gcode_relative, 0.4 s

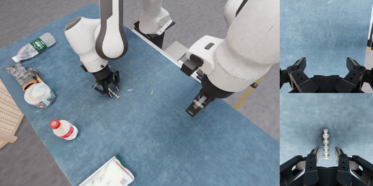R 459 -27 27, -3 37 -93, -100 -7 1, 34. L 336 294 254, -3 -1 -100, -100 -3 3, 85. Camera 590 308 661, -31 -34 -89, -74 67 0

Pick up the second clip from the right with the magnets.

T1 G91 G1 X0.5 Y-0.2 Z-0.2 A0.1 B-0.3 C0.4 S0.1
T2 G91 G1 X0.4 Y0.0 Z0.4 A0.0 B0.0 C0.0 S84.6
